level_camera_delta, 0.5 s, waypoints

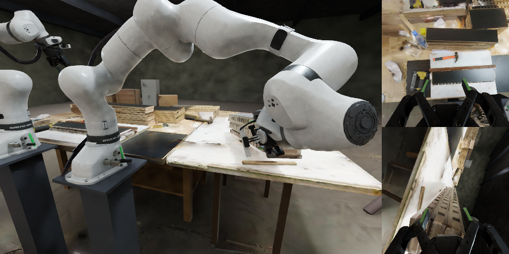R 230 187 565, -9 36 93, -29 -90 32, 91. L -824 -48 1169, 17 88 45, 94 -1 -33, 91. Camera 355, 0 27 96, 100 0 0

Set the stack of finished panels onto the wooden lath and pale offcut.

R538468494510491501501
